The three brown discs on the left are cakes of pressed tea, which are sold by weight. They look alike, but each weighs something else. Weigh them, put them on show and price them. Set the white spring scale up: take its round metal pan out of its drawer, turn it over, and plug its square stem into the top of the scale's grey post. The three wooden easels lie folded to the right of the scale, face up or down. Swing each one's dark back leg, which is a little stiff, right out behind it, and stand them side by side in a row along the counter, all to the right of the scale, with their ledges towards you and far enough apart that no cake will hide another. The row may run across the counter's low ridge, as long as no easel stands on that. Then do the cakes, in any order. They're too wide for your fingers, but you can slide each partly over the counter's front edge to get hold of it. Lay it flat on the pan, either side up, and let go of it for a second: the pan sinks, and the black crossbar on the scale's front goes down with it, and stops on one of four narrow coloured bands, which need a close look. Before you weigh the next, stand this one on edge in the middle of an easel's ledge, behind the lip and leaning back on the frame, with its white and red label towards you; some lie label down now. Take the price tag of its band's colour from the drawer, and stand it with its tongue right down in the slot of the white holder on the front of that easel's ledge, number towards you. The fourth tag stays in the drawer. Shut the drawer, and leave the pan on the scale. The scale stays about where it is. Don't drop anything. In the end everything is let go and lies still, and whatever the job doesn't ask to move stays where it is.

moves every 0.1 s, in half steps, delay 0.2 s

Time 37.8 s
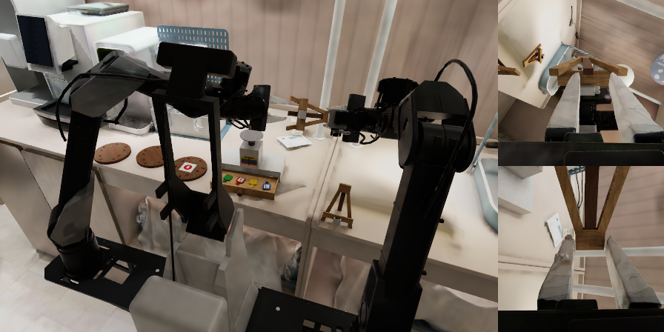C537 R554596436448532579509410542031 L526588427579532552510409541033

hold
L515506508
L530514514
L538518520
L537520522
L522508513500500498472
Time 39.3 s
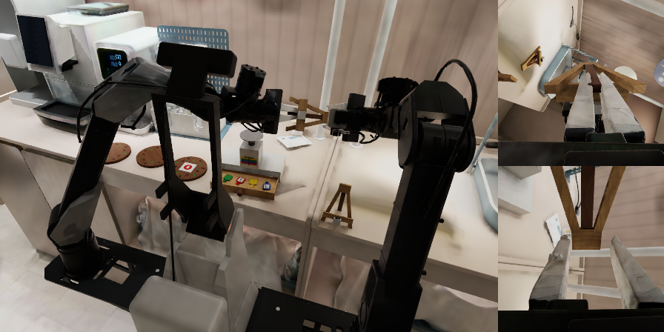C537 R554596436448531580509410542050 L534592430579533552510410541012

R498506498
hold
hold
R500502500489504517500
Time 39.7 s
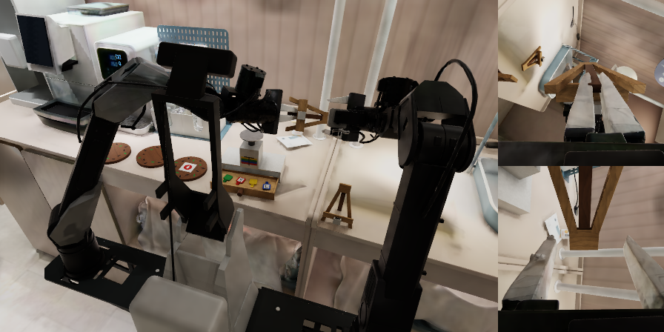C537 R554596436448531580509409541070 L533592430579533552511410541012

R500500500479508535500
R502500502461512559500
R503498505450518578500
R509500507441520586500
R507502505437520588500
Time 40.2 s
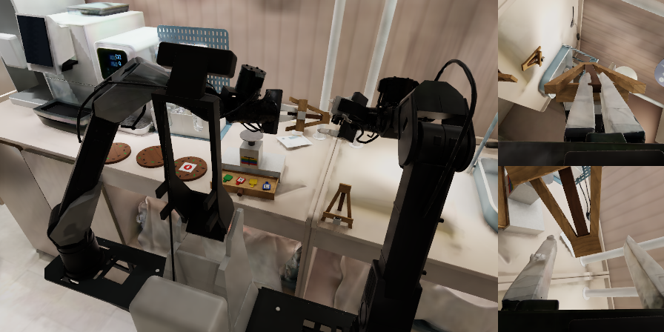C537 R553595436443530577540428558070 L533592430579533552511410541012

R507502507433518585500
R505500507433518583500
R507500507430516581500 L500500500
R505502505428514580500 L500500500
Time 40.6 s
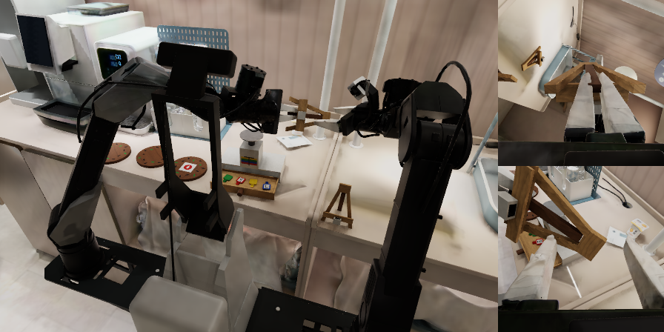C537 R553595436435526571574499568070 L533592430579533552511410541012

R507502507424514580500 L500502500
R505504505422514578500
R505504505421512573500
R503504505421512573500 L500500498
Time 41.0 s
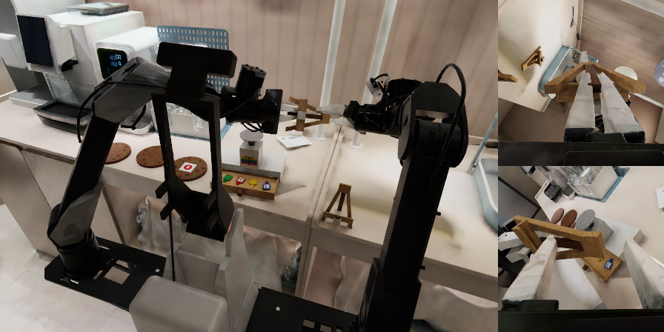C537 R553595437427522565557572539070 L533592430579533552511410541012

R503502505419510569500
R503504505420508565500
R505502505439506548500
R505502505459504532500
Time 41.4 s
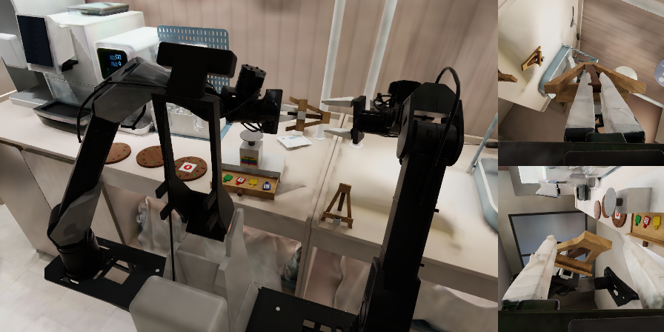C537 R552596437421519558511598483070 L533592430579533552511410541012

R504500503482502516460
R504500503495500503460
R504500501500500500464
R504500501500500500483
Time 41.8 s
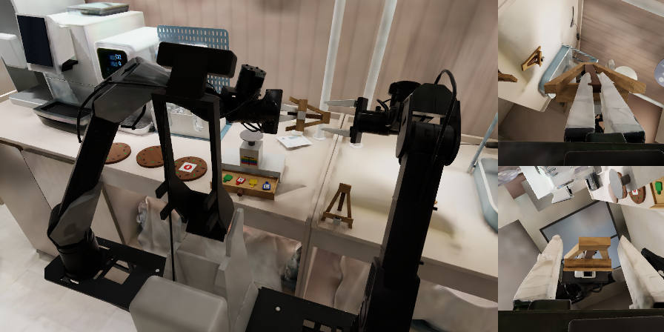C537 R552596437418517555491590458048 L534592430579533552511410541012

R504498501502500500490
R504498501502500500491
R504498501500502500491
L497506508497514493490
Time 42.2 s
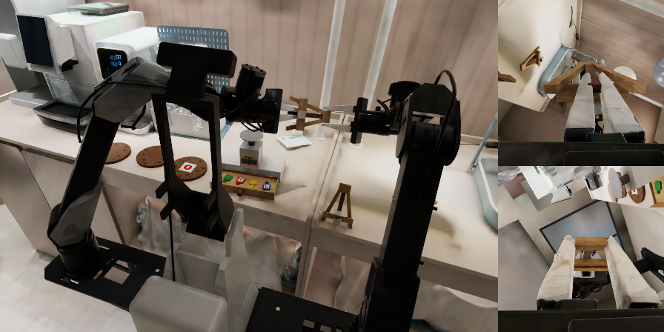C537 R552596437418517554491590458031 L534592431579532552510409541012

L496512516496528487490
L497518532494552475490
L495522546492566469490
L502524553491572464490
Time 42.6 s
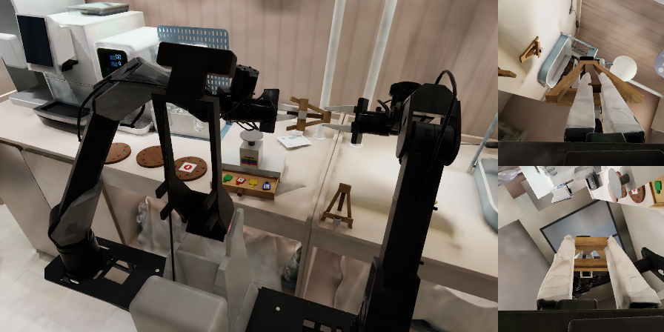C537 R553596437418517554491590458031 L533593433588528539510410541012

R499504504 L511528552491570466490
R504504503 L514528542494554475490
R504502503 L514522530496538483490
R501496496 L506508513499520490490
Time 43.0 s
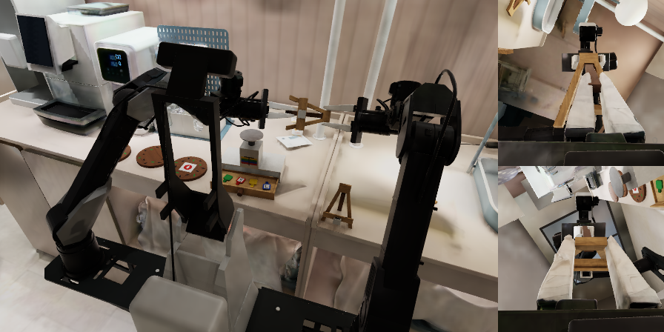C537 R553596437418518555491590458032 L534597441599507492509410542012

R497496495 L501502504501510496490
R494496497
R494496497
R496498497
